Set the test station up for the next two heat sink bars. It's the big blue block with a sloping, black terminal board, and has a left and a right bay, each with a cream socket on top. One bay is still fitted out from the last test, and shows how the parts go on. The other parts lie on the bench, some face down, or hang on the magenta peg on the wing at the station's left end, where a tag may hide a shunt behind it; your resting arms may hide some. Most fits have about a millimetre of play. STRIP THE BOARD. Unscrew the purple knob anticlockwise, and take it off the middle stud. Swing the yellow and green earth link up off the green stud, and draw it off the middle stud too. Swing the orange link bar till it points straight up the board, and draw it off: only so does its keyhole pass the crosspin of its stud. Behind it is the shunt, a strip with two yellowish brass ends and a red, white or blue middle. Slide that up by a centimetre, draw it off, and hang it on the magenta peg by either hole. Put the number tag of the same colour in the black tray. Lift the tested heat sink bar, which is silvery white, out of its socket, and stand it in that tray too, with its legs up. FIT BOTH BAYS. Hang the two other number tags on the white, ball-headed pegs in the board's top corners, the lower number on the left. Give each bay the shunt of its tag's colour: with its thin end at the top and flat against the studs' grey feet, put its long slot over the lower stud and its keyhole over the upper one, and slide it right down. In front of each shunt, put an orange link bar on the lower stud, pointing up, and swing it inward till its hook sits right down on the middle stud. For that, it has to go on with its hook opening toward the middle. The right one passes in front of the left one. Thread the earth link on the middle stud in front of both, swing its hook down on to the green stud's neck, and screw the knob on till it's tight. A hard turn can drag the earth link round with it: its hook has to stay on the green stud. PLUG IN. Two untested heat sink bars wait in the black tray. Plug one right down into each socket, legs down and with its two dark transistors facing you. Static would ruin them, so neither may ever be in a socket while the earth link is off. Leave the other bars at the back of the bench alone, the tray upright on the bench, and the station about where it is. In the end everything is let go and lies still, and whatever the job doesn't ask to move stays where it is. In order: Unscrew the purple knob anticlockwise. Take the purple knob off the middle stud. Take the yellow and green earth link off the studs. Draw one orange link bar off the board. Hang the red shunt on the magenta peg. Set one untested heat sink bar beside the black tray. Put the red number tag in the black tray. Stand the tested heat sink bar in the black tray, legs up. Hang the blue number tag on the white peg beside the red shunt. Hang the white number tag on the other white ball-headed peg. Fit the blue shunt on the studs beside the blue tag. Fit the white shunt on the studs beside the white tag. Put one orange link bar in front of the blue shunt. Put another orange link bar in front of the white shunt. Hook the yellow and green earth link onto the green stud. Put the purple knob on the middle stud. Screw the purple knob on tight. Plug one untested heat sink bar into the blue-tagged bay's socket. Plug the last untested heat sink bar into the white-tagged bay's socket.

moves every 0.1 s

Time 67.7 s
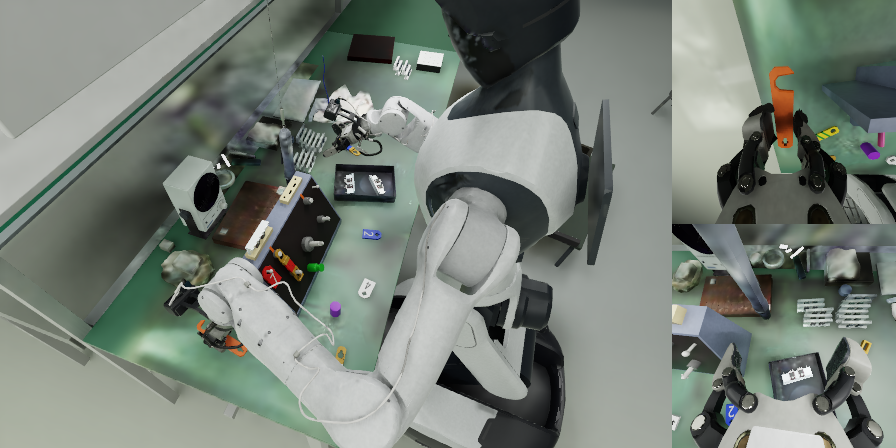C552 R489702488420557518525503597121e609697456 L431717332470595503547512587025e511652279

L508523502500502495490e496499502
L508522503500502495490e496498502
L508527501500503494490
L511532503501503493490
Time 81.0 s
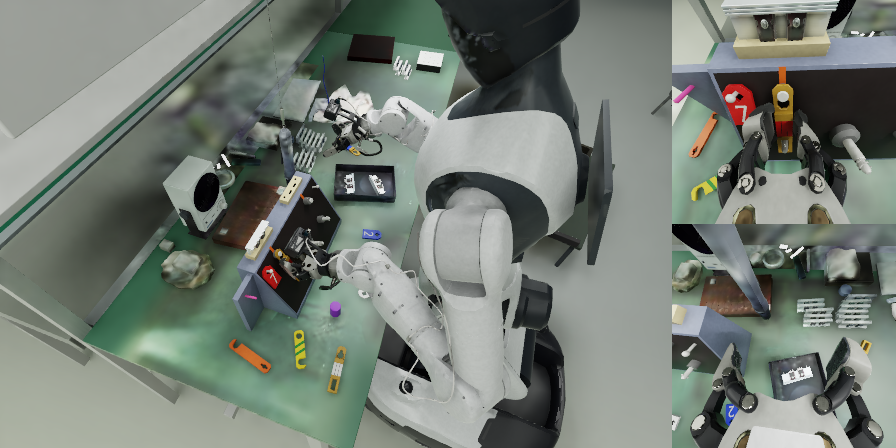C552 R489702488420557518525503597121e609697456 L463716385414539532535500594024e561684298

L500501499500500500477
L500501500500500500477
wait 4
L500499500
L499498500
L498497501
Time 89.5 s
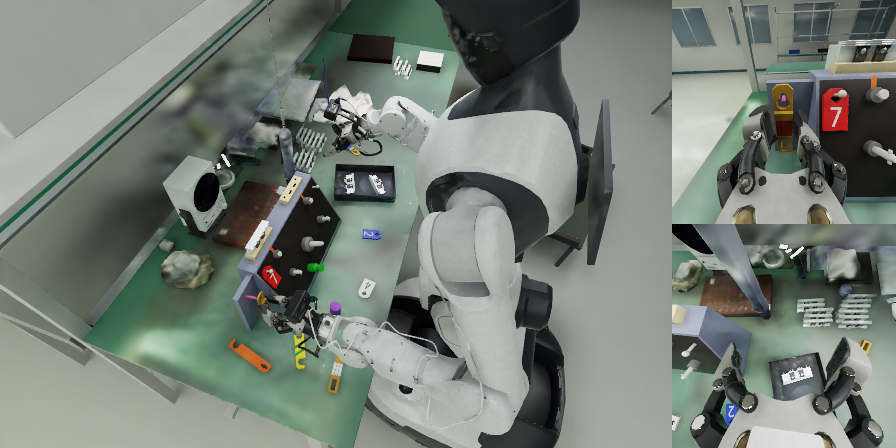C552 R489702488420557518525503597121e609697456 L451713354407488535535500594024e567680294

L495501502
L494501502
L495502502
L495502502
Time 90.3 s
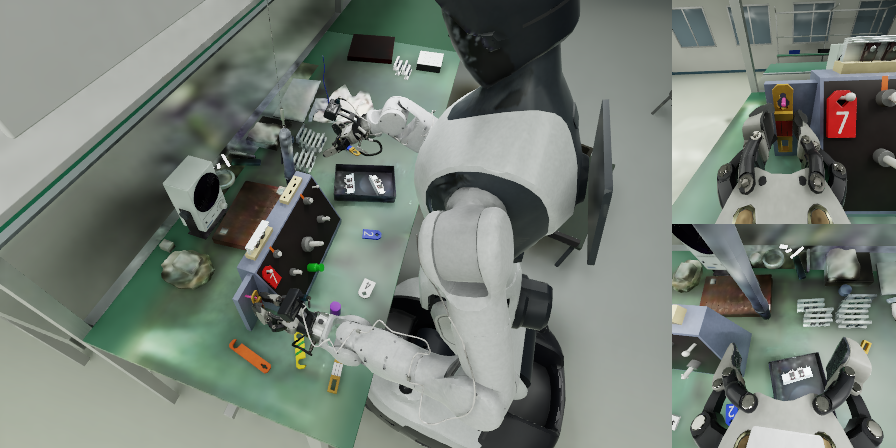C552 R489702488420557518525503597121e609697456 L448714355407487535535500594024e564682296

L495501502
L495501502
L495501502
L496502502
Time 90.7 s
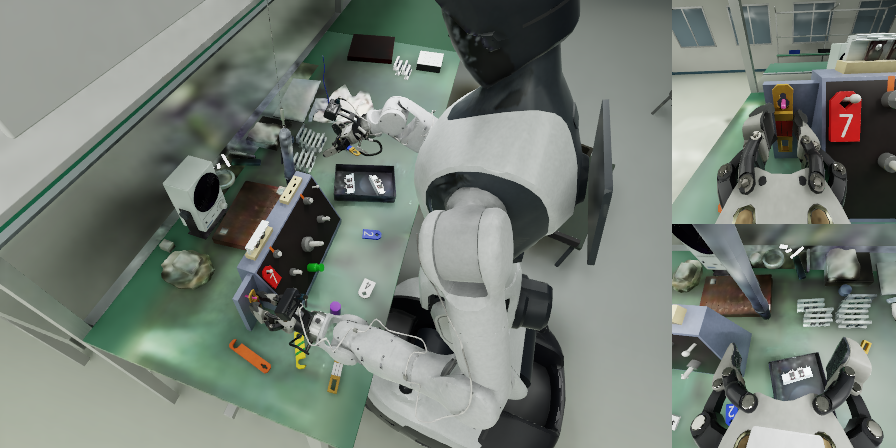C552 R489702488420557518525503597121e609697456 L446714356407487535535500594024e563683296

L495502502
L496501502
L495501502
L495502502
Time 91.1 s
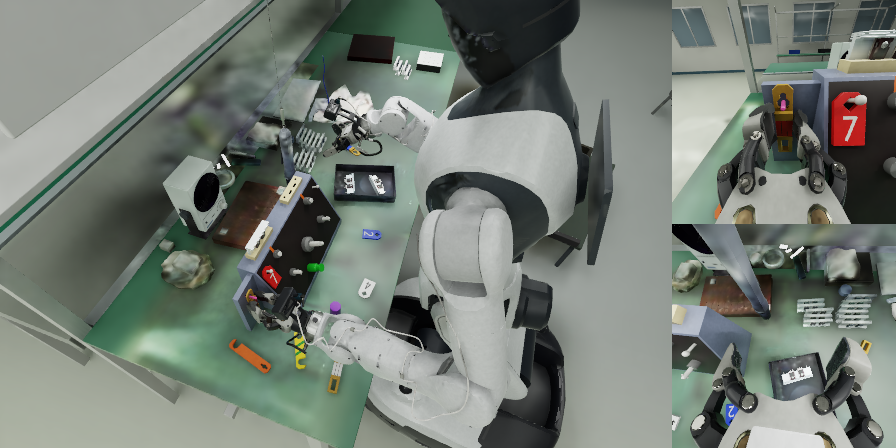C552 R489702488420557518525503597121e609697456 L444715356407487535535500594024e562683297

L495502502
L498501501
hold
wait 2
L500502500
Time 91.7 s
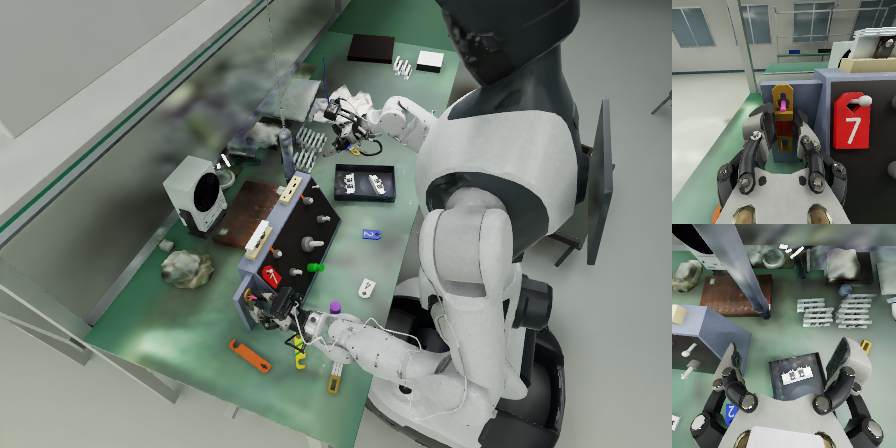C552 R489702488420557518525503597121e609697456 L443715357407488535535500594024e561684298

L500503500
L500503500
L500503501
L500504501
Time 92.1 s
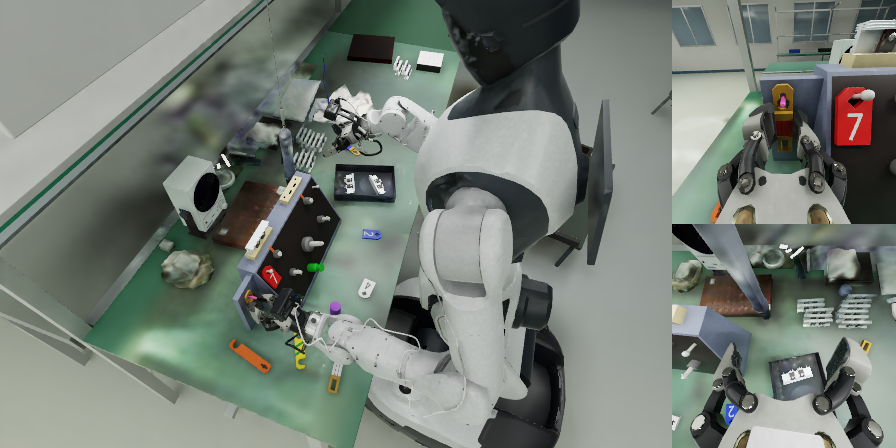C552 R489702488420557518525503597121e609697456 L443717357407488534535500594024e561684298

L499504500
L499502500
hold
hold
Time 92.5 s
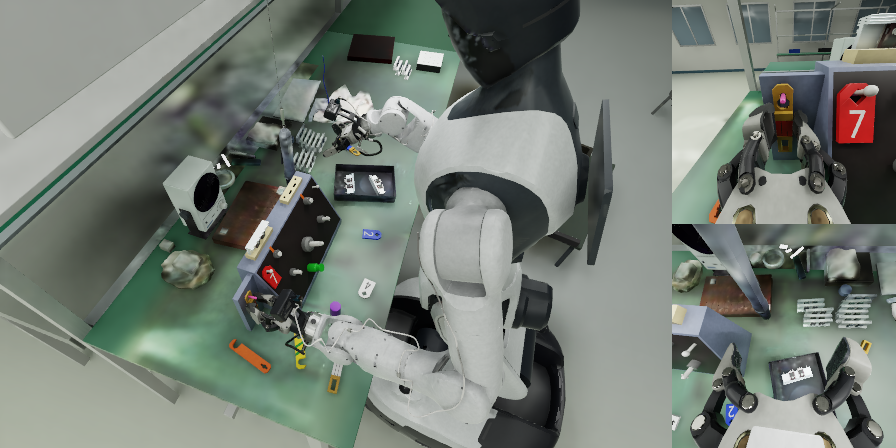C552 R489702488420557518525503597121e609697456 L443718357407488534535500594024e560684299

hold
L500499500500500501514
L500499500500500501513
L500500500500500500510
hold
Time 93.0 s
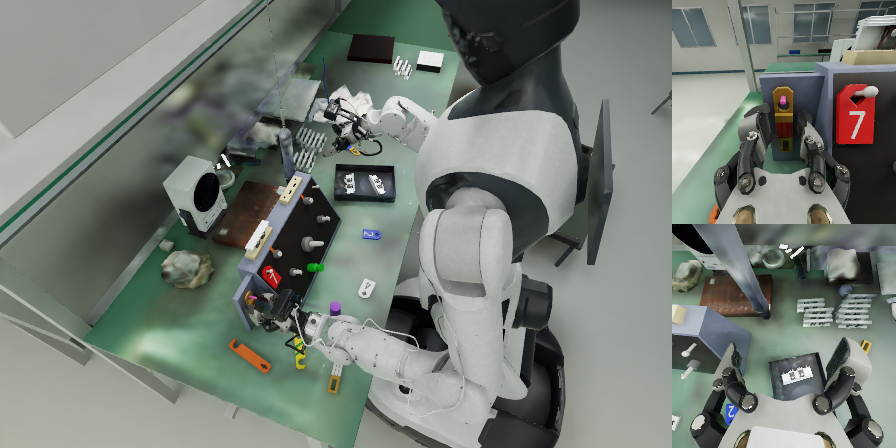C552 R489702488420557518525503597121e609697456 L443718357407487534535500594035e560685299

hold
hold
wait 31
R511510500501497493485 L505500498
R522519500503495487485 L511500496
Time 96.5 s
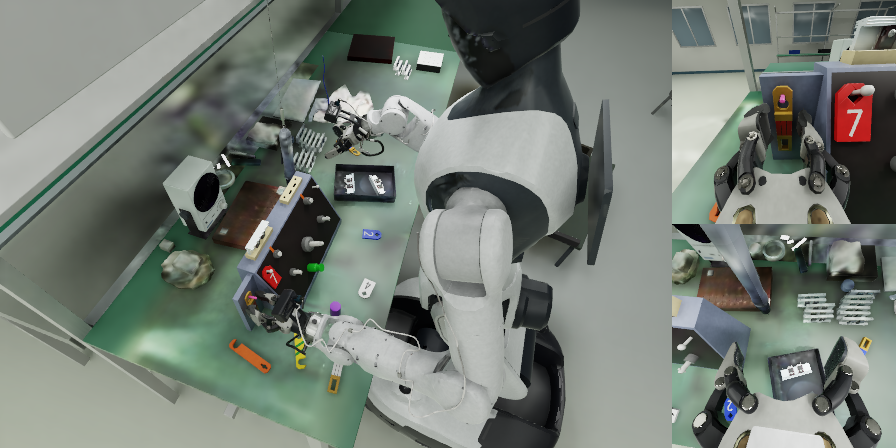C552 R492705488423562517522501598112e610696457 L444718356407487535535500594035e561684298

R527522501504494485491 L516500494
R528523500503493484500 L518500493
R527523501502492484500 L511500495
R527522502502492485500e512489526 L503500497
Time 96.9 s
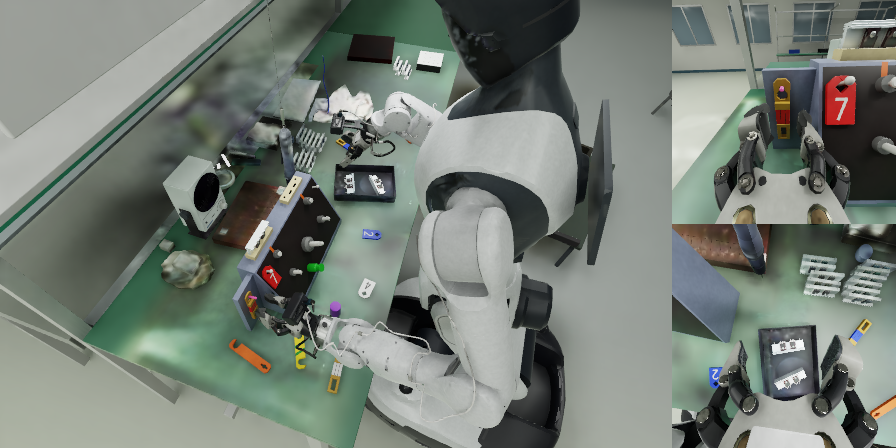C552 R503714487437577511510494599106e613694464 L450718355407487535535499594035e565682297

R527523502502492485500e513487529
R528524501502492484500
R528524500501491484500
R527523500501491485500e510482529
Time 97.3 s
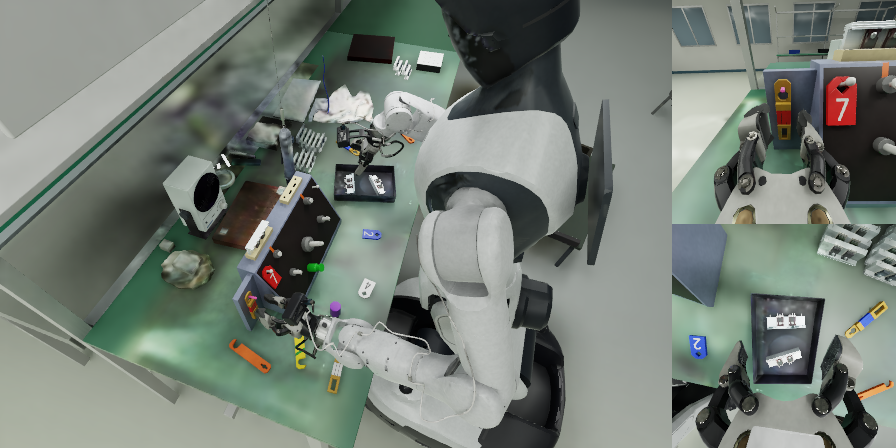C552 R514723487455589506496492600106e617689473 L450718354407487534535500594035e565682297

R527523501500491486500e510478534
R528523503501490485500
R526522502500491486500
R521518501499493489500e502482523
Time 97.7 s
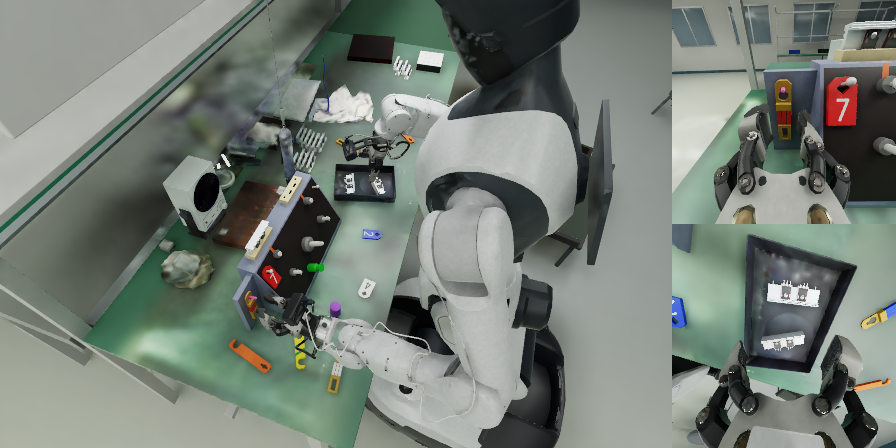C552 R525732487473596500482495598106e619683483 L450718354407487534535500594035e565682297

R517514501499494491500e501479526
R510507503501496494500
R507506501500497496500
R508507500499497496500e499485516
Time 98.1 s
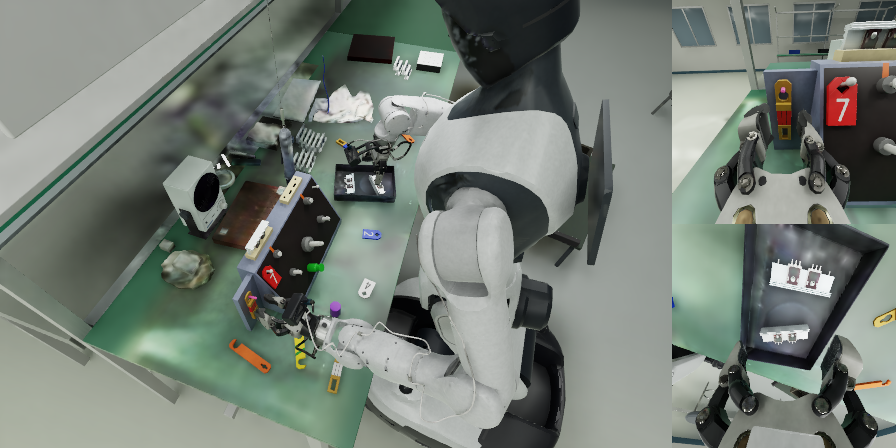C552 R529736487481598498476497597106e619678489 L450718354407487534535500594035e565682296

R509508501500497495500e499481520
R508506503501497496500
R505504501500498497500
R504504500499498498500e497486513
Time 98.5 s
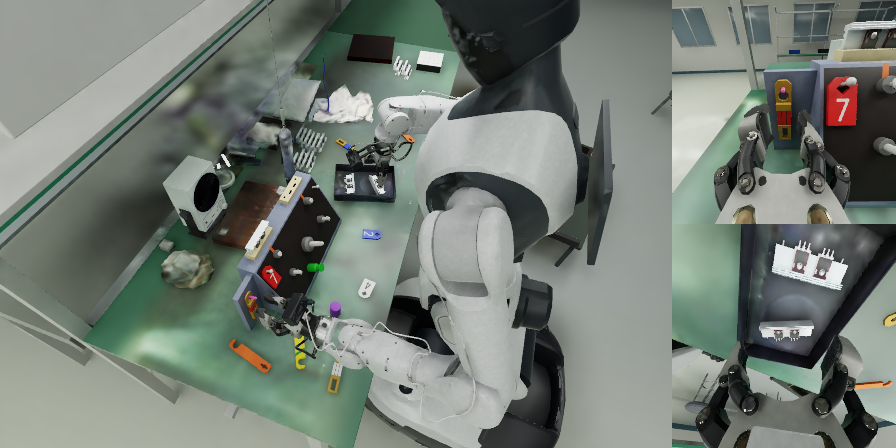C552 R532738487486599497472499596106e619673494 L450718354407487534535500594035e565682296

R505504500499498498500e497482516
R506504504501498497500
R504503501
R502502500e497491507
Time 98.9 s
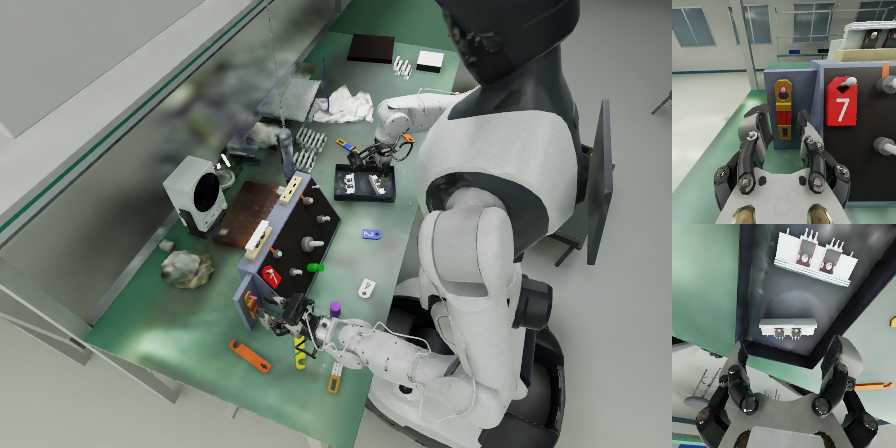C552 R534740487488599496471500596106e618669498 L450718354407487534535500594035e565682296

Re497492507
hold
hold
hold
R501503501500500498500
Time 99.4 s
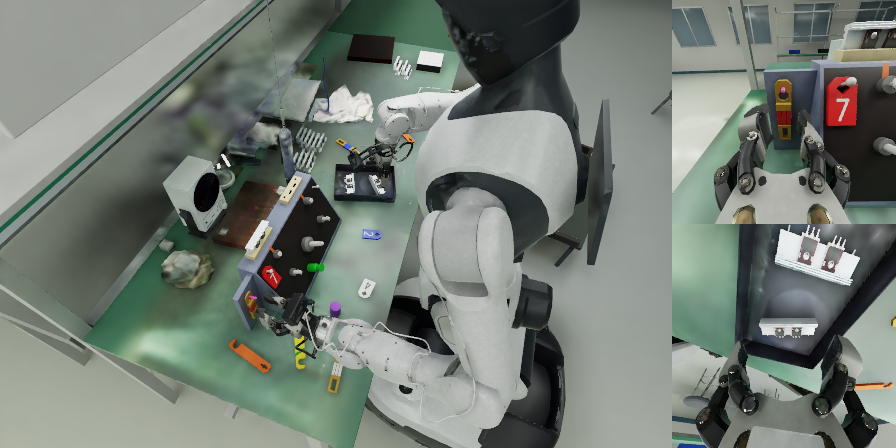C552 R534740487489599497470500596106e618667499 L450718354407487534535500594035e565682296

R501506501500500496500
R501507501501500496500
R500506501501500497500e490493508
R500507500e492488511
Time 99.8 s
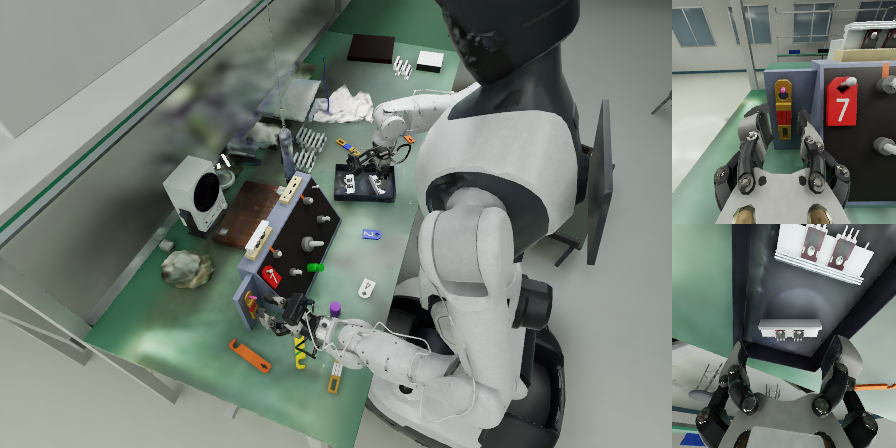C552 R535743487494600497471501596106e615667500 L450718354407487534535500594035e565682296

R500506503
R500505501
R500506500
R500507500e497495504
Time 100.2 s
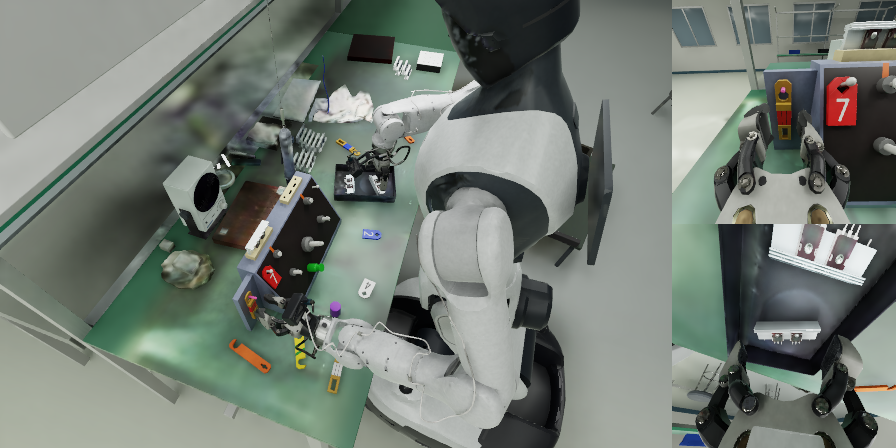C552 R535745488494600497471501596106e614666501 L450718354407487534535500594035e565682296

R500506499e496492506
R500505502
R500506501
R500506500
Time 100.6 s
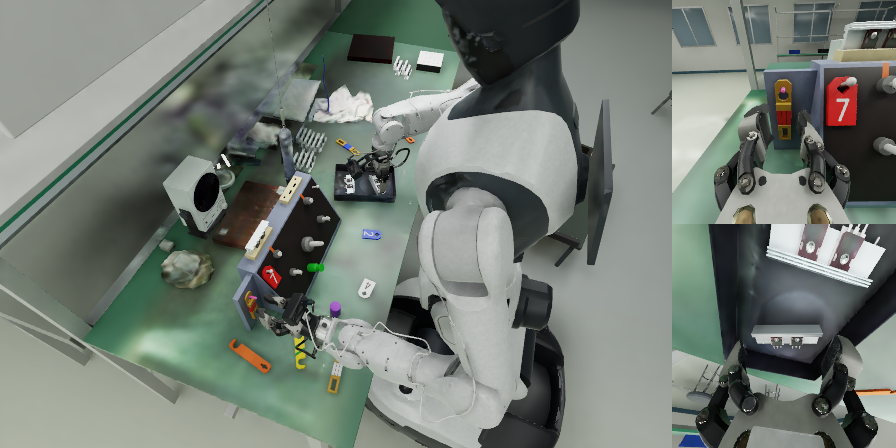C552 R535747488494600498471500596106e613664503 L450718354407487534535500594035e565682296

R500507499
R500508499e497497503
R501505499e497495504
R501503502
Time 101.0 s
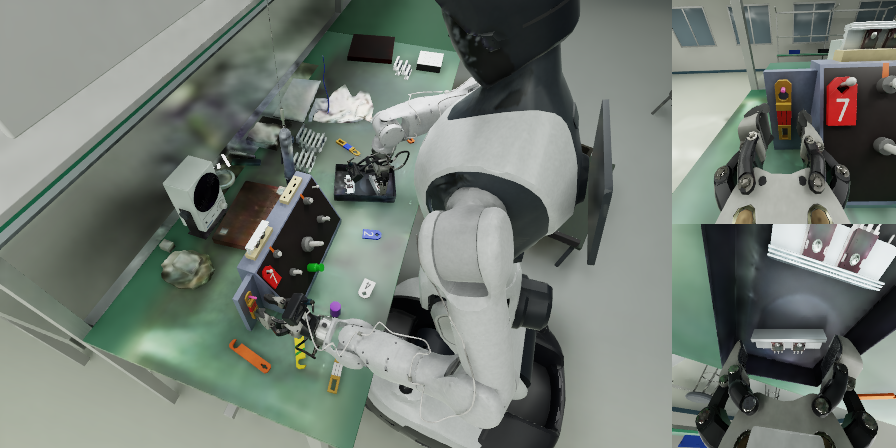C552 R535750488494600497470501596106e612664503 L450718354407487534535500594035e565682296

R499505501
R500505500
R500504499
R500504499
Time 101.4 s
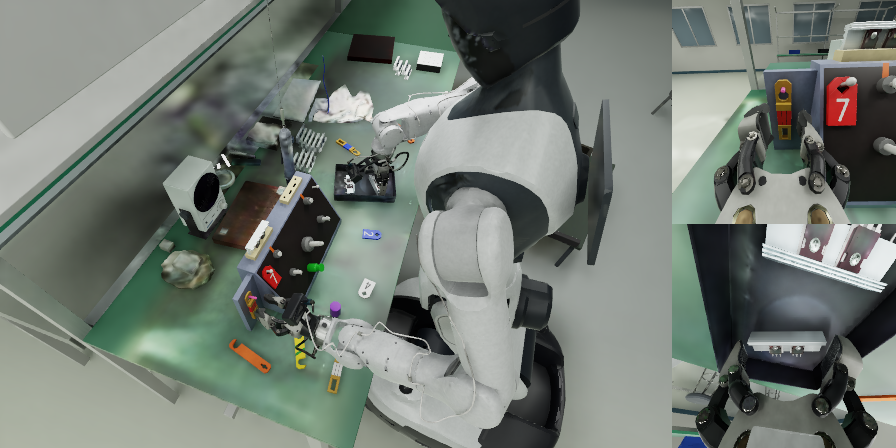C552 R535751488494600498471500596106e612664503 L450718354407487534535500594035e565682296

R500504499e497496503
R500502499e497496503
hold
hold
